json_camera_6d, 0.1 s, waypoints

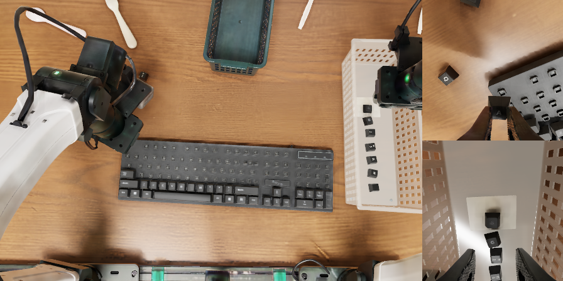R 338 -82 662, 1 12 99, 100 6 -1, 32. L -173 -13 665, 2 18 98, 86 49 -11, 14. Camera 719, -2 -21 -98
{"right": {"position": [0.338, -0.082, 0.662], "rotation": [0.057, -0.991, 0.120, 0.998, 0.055, -0.013], "gripper": 0.032}, "left": {"position": [-0.173, -0.013, 0.665], "rotation": [0.503, -0.853, 0.142, 0.864, 0.492, -0.107], "gripper": 0.014}}

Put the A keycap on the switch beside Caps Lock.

{"right": {"position": [0.339, -0.080, 0.693], "rotation": [0.083, -0.983, 0.163, 0.996, 0.078, -0.039], "gripper": 0.032}, "left": {"position": [-0.148, 0.036, 0.656], "rotation": [0.183, -0.973, 0.142, 0.982, 0.175, -0.069], "gripper": 0.007}}
